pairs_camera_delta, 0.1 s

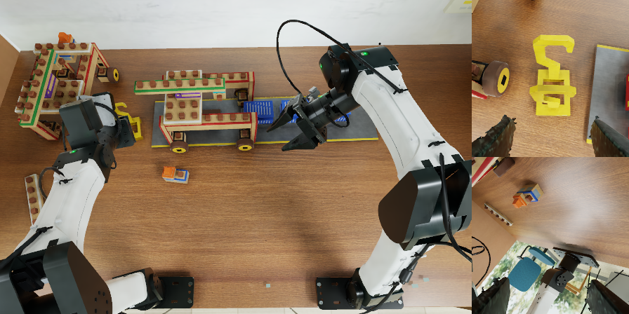R 99 -45 638, -72 44 54, 64 72 27, 53. L -305 -79 728, -14 -38 92, 98 -20 6, 53. Camera 785, -1 -36 -93

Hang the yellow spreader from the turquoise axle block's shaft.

R: position x=+0 y=+0 z=+0 rotation rx=+0.1 ry=-0.1 rz=+0.0 grip=+1 | L: position x=-3 y=-13 z=+9 rotation rx=+0.8 ry=-0.7 rz=+0.1 grip=+1
